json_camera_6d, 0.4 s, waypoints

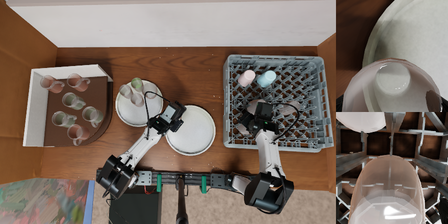R 415 65 935, 24 3 97, 69 70 -19, 87. L 35 33 968, 32 -11 94, 76 63 -18, 63. Camera 1042, -6 -20 -98
{"right": {"position": [0.415, 0.065, 0.935], "rotation": [0.680, -0.718, -0.150, 0.691, 0.696, -0.195], "gripper": 0.087}, "left": {"position": [0.035, 0.033, 0.968], "rotation": [0.568, -0.772, -0.287, 0.759, 0.625, -0.181], "gripper": 0.063}}

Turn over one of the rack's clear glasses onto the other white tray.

{"right": {"position": [0.415, 0.064, 0.935], "rotation": [0.680, -0.717, -0.152, 0.691, 0.696, -0.195], "gripper": 0.088}, "left": {"position": [0.033, 0.039, 0.972], "rotation": [0.573, -0.773, -0.272, 0.759, 0.626, -0.182], "gripper": 0.052}}
